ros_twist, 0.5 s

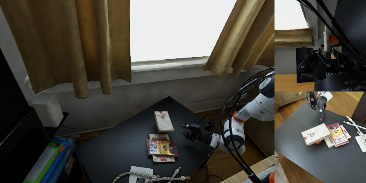R 473 -99 111, 71 70 -1, -1 0 -100, 54. Camera 30 433 872, 72 -32 -62, -36 -93 6

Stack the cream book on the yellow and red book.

twist: {linear: {x: 0.001, y: 0.000, z: -0.001}, angular: {x: 0.00, y: 0.00, z: 0.00}}
gripper: {position: 0.055}
